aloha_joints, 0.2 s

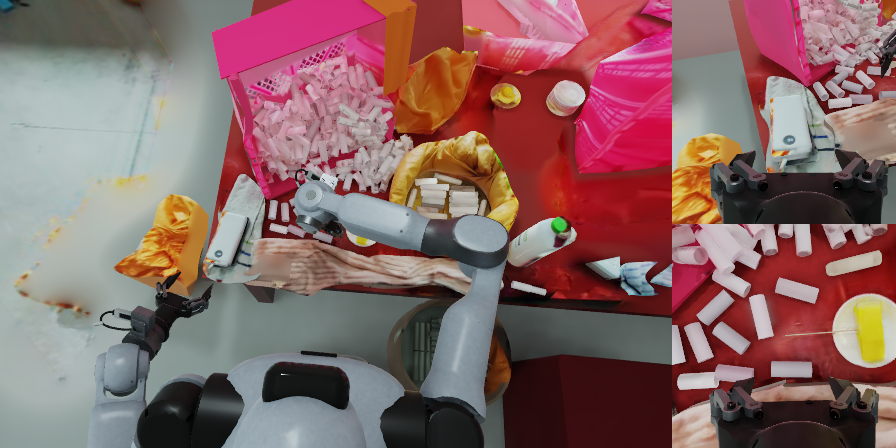R joints -161 -76 112 85 164 -3 74, 474 39 73, 12 -2 -99, -22 -97 0, 85. L joints 121 -71 -72 -136 -26 30 29, 293 341 145, 78 -20 -60, -26 -97 -2, 90. Camera 59 -27 1273, 34 2 -94, 8 -100 1
[2.117, -1.238, -1.257, -2.375, -0.446, 0.520, 0.504, 1.00, -2.806, -1.326, 1.950, 1.490, 2.861, -0.047, 1.295, 0.95]

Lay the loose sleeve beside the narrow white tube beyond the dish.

[2.117, -1.238, -1.257, -2.375, -0.446, 0.520, 0.504, 1.00, -2.808, -1.339, 1.951, 1.490, 2.859, -0.026, 1.304, 0.95]
